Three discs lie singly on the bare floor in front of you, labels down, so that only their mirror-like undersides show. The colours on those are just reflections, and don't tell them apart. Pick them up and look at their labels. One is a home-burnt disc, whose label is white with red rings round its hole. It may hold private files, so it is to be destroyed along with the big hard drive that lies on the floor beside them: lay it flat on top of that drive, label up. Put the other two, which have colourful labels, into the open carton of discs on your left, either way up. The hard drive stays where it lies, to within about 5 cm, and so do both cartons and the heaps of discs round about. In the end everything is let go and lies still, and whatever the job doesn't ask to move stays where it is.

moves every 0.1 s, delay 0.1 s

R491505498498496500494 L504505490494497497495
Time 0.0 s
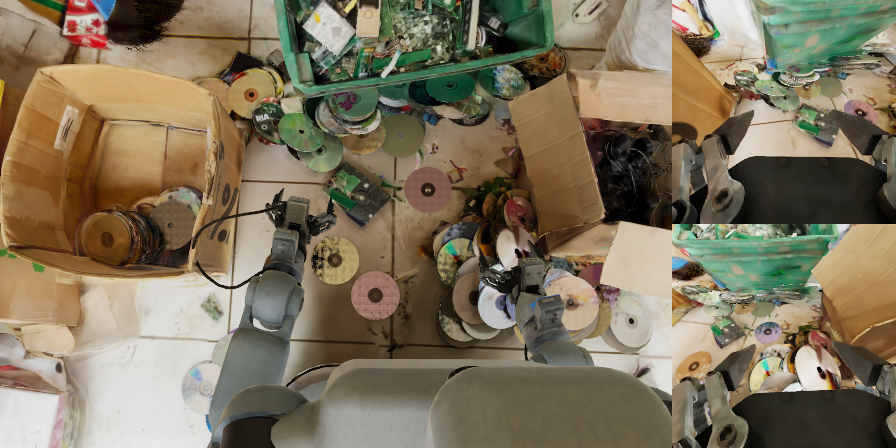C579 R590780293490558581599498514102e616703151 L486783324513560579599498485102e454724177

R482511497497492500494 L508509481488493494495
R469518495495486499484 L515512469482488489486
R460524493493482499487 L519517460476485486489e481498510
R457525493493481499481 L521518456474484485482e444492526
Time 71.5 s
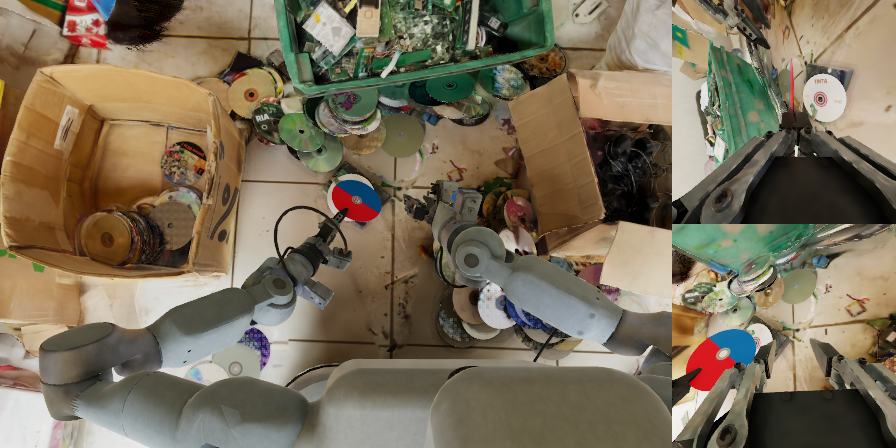C579 R547802323475581553595530498049e640722235 L506793318548552571472586456001e408694232

L469413521500497500500
L471414519499498500500
L470416518499498501500
L466415520500497501500
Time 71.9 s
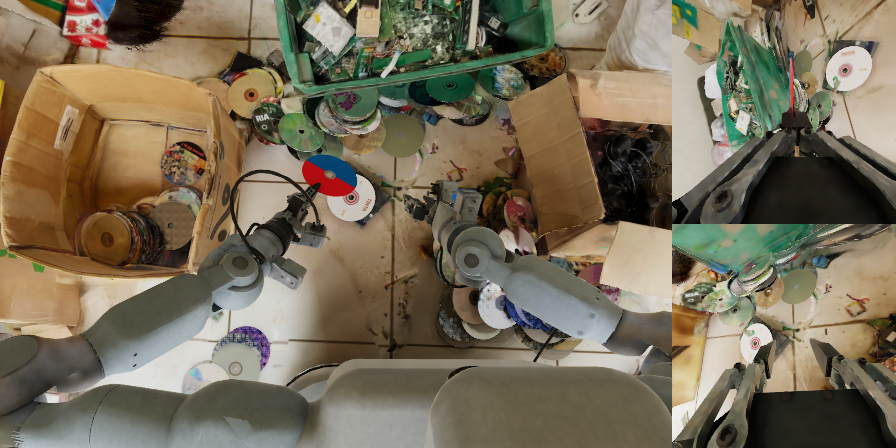C579 R547802323475581553595530498049e640722235 L492762325543556571473583451002e398669226

L458421521500495501500
L449428522500493502500
L437442522499490502500
L428452523498488502500
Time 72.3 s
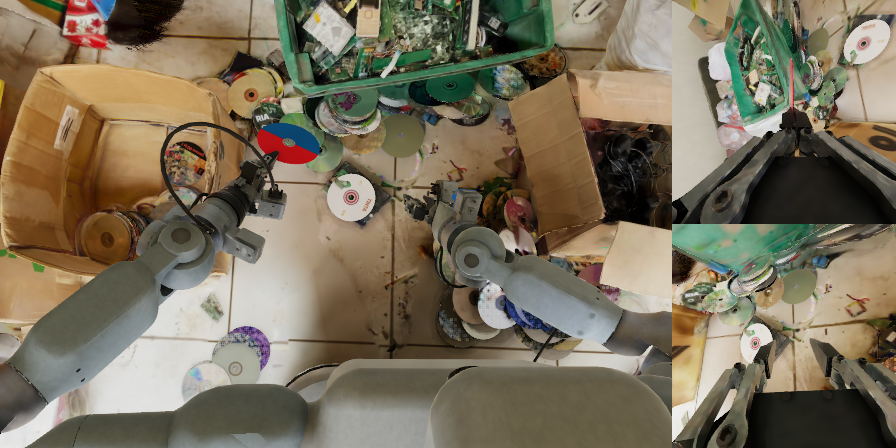C579 R547802323475581553595530498049e640722235 L472733332536559573477581446002e396645215

L418470522497485503500e508463483
L412479523498484503500e508470490
L412500520496484503500
L411512520494484503500
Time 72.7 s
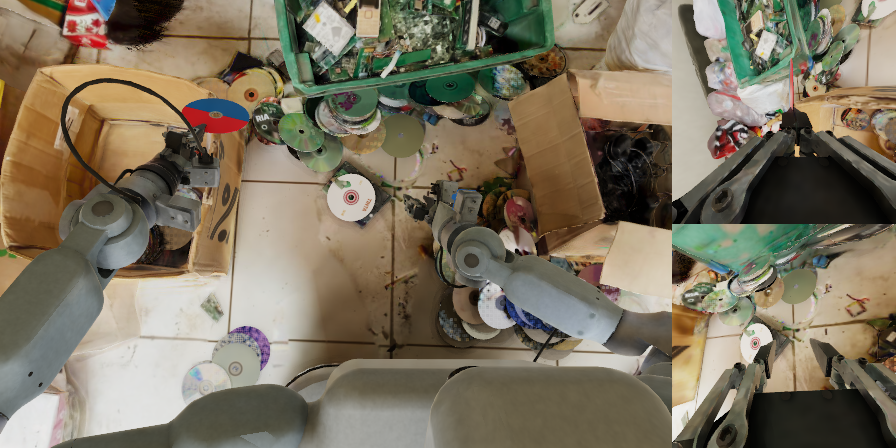C579 R547802323475581553595530498049e640722235 L440723340519563575487578438002e399633208

L424537520490486502500
L435554522489489502500
L457573519487493501500
L471580516486496501500
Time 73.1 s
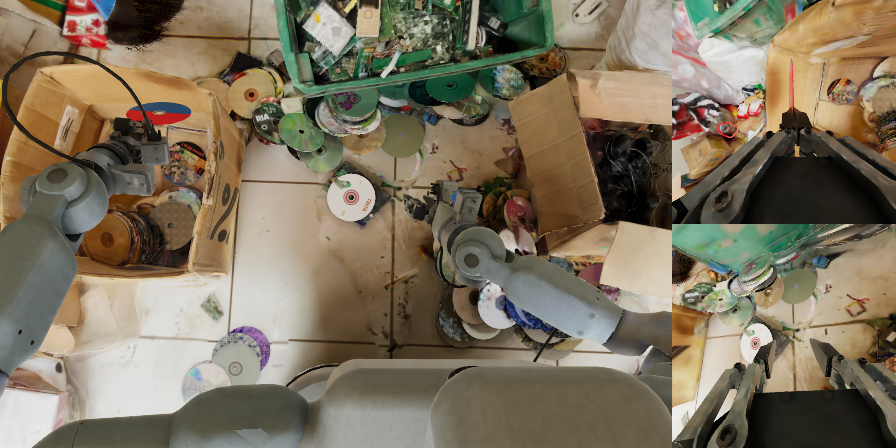C579 R547802323475581553595530498049e640722235 L412741348504575566496567426002e397646216

L484584515485498500500
L485584515485498501500
L485583517486498501500
L485584515486498500500e534568549
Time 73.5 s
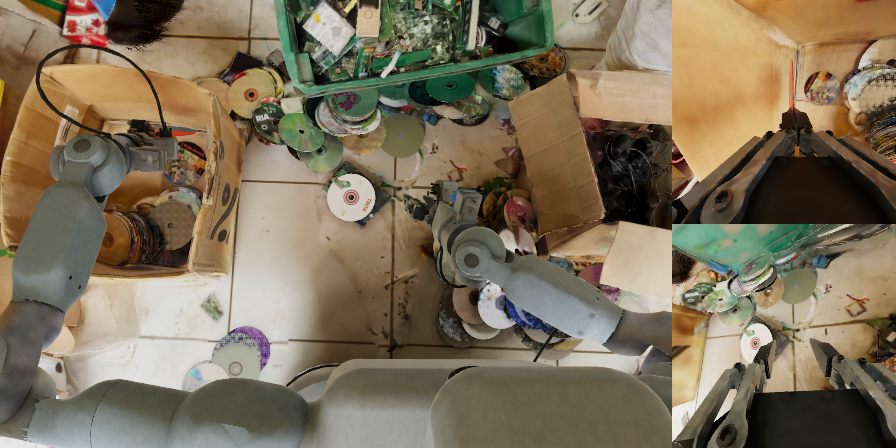C579 R547802323475581553595530498049e640722235 L407780354503589546495546411002e402678235

L485575511489497500500e535555543
L488564509493496500500
L488542506497498501500
L493528503
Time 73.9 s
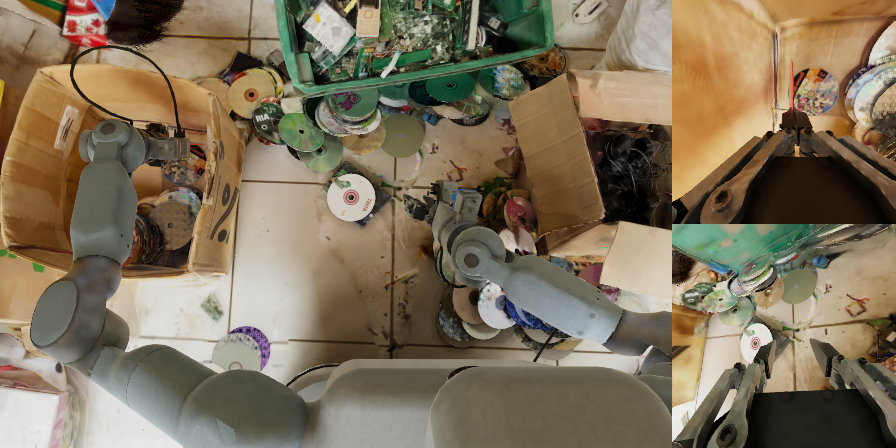C579 R547802323475581553595530498049e640722235 L405805358502593536496536407002e413695248

L493511502500499501514
L497502502499499500510
L499501496500500500516
L499505488500500500510
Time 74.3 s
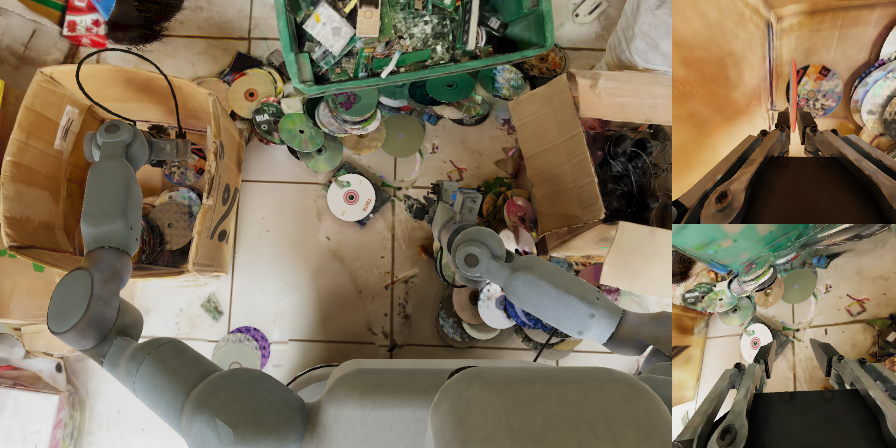C579 R547802323475581553595530498049e640722235 L403809359501593536497536407012e416698251

L499511481500500500513
L500513482500500500508
L500515482500500500509
L499516484500500500506
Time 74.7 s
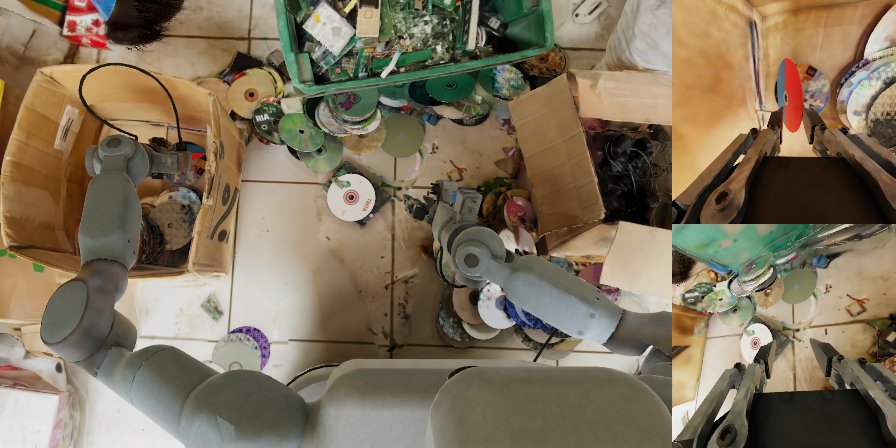C579 R547802323475581553595530498049e640722235 L403813352501593536497536407026e414698247

L499519484
L499521484
L499525484
L499526485
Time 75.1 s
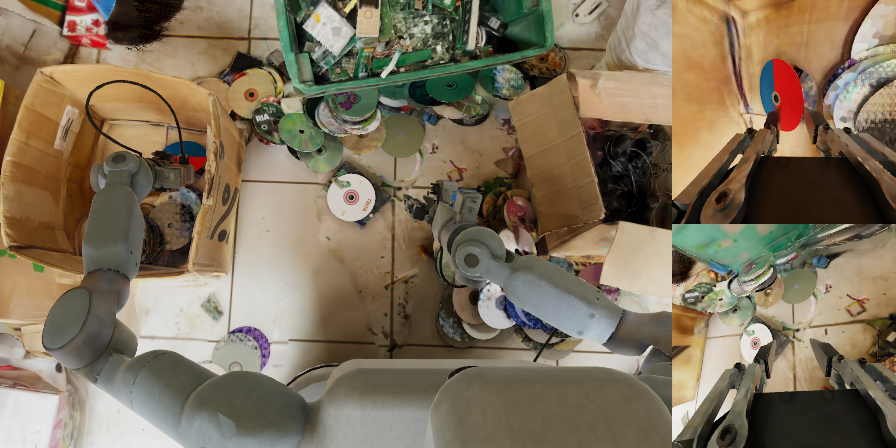C579 R547802323475581553595530498049e640722235 L403820347501593536497536407030e414699244

L498513483
L497501479
L498497487
L501500496
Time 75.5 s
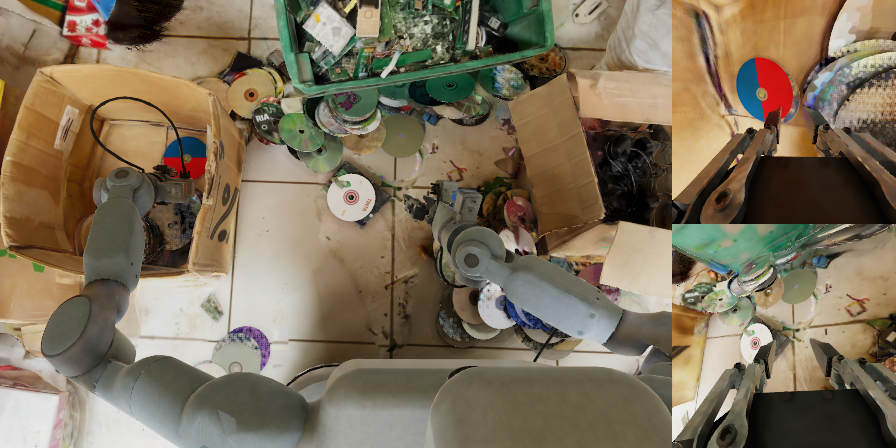C579 R547802323475581553595530498049e640722235 L402824340501593536497536407030e413700241

L503501499
L502501499
L502501499
hold
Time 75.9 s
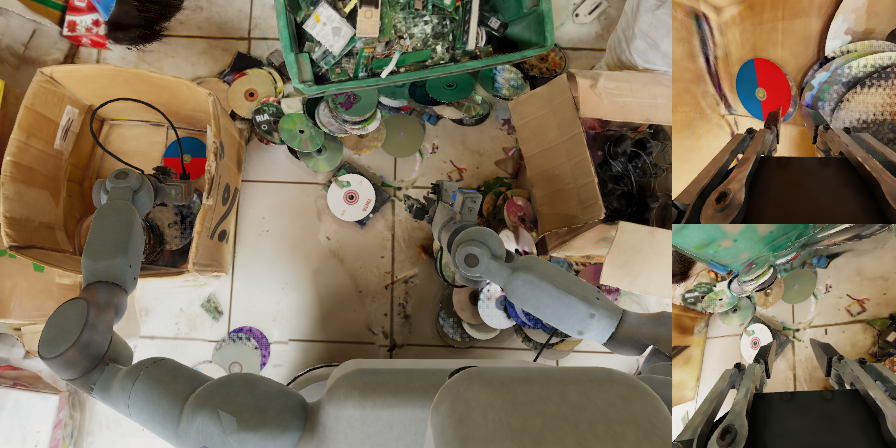C579 R547802323475581553595530498049e640722235 L402824340501593536497536407030e411698239

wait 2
L501484502
L501466505
R500500500500500500507 L501436506504501500507
R500500500500500500507 L504418503507503499507
R500500500500500500509 L508412497508506499515
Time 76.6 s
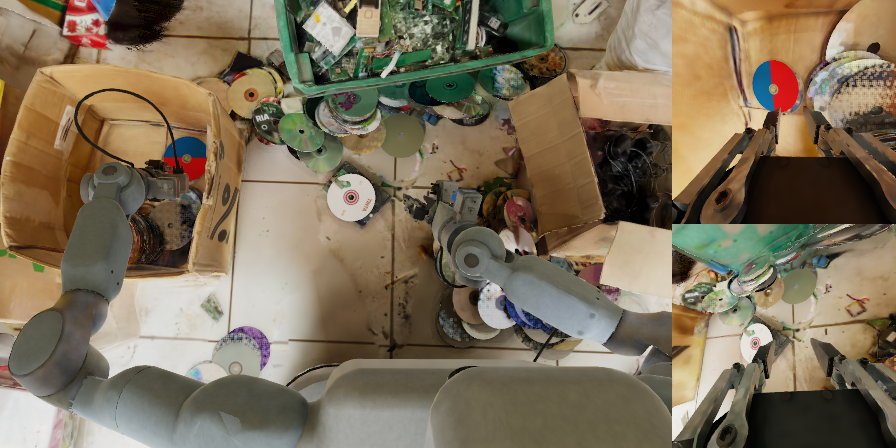C579 R547802323475581553595530498053e640722235 L402807340502593538497538407034e406689234

R500500500500500500505 L513413493508506499511
R500500500500500500507 L513414492509506500516
R500500500500500500505 L512414492509506500511
R500500500500500500508 L512415490508506500516
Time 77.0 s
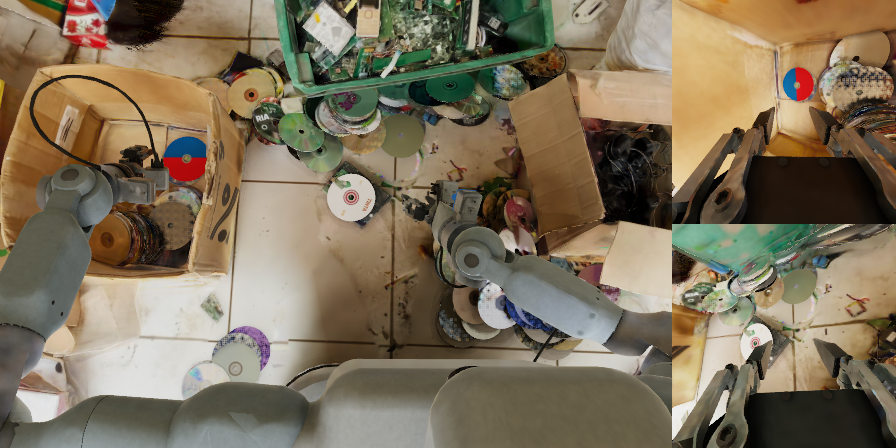C579 R547802323475581553595530498061e640722235 L404771337506587548493549413052e397660222

R500500500500500500506 L511415490508506500512
R500500500500500500505 L509434491506505500512
L506452493505504500507e513449489
L505477496503502500500e509471497
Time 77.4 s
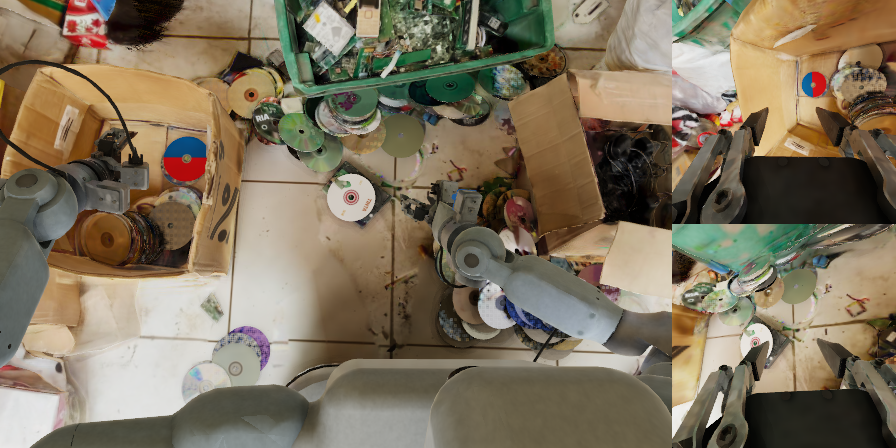C579 R547802323475581553595530498068e640722235 L408740334510582557488558419068e399632214

L500493498
hold
hold
L499499501
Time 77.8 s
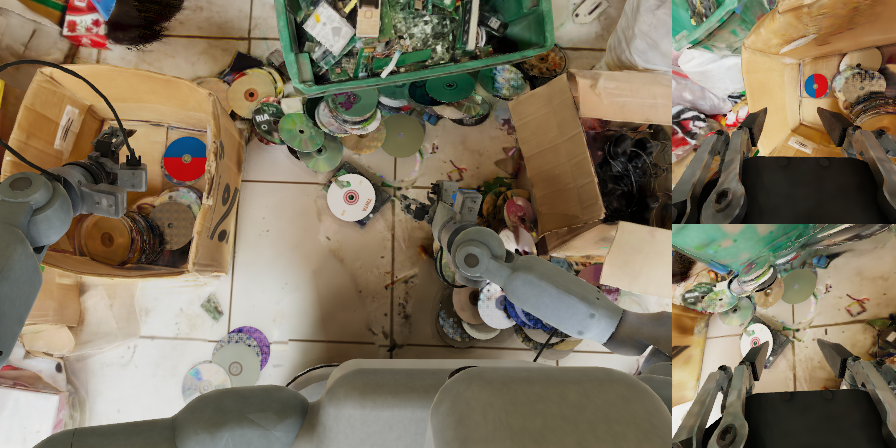C579 R547802323475581553595530498069e640722235 L409737333510581558486559420070e400626213

L499499501
hold
hold
hold
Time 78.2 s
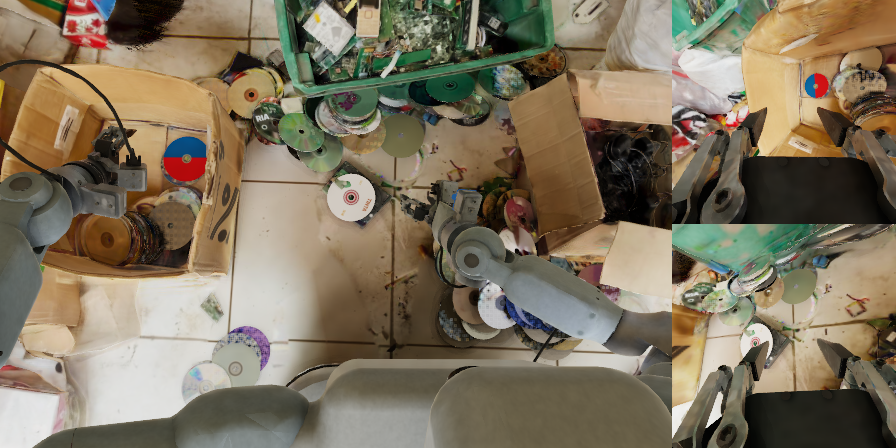C579 R547802323475581553595530498069e640722235 L409737333510581558486559420070e400626213

hold
hold
hold
hold
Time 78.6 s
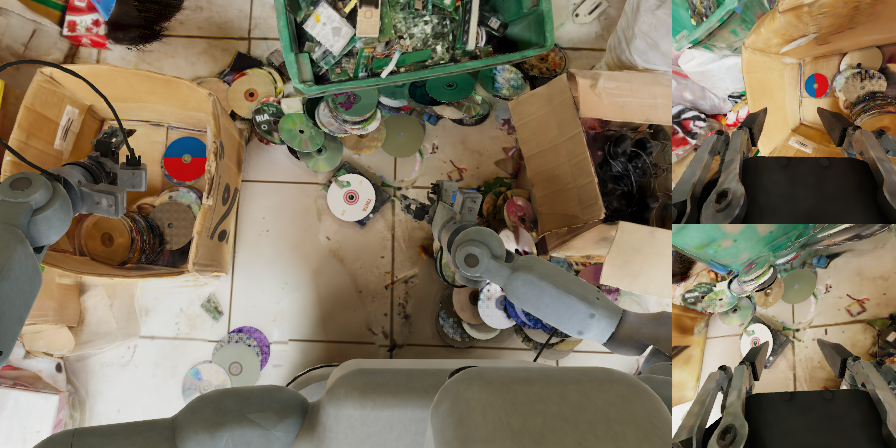C579 R547802323475581553595530498069e640722235 L409737333510581558486559420070e400626213

hold
hold
hold
hold
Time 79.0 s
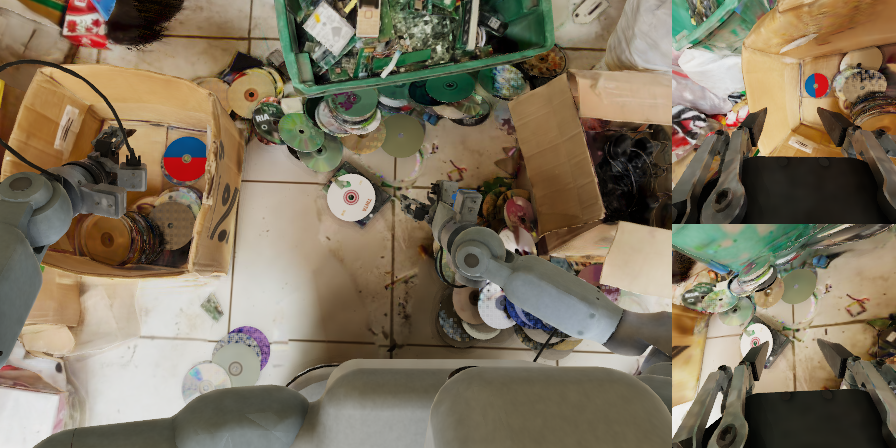C579 R547802323475581553595530498069e640722235 L409737333510581558486559420070e400626213

done
